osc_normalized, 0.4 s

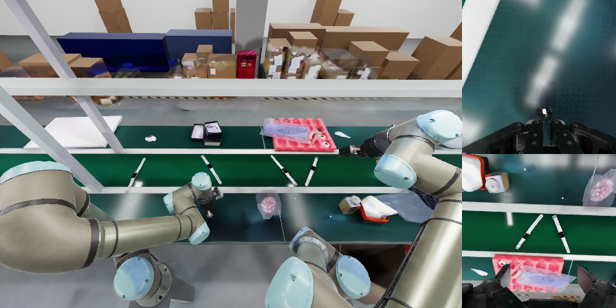R 374 -436 420, 48 -1 -88, -1 100 -2, 88. L 306 164 34, 0 0 -100, -91 -42 0, 6. Camera -83 50 940, 66 -1 -75, -1 -100 1

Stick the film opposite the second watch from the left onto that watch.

[0.000, 0.000, 0.000, 0.000, 0.000, 0.000, -1.00, 0.332, 0.003, 0.205, -0.004, -0.003, 0.475, 1.00]
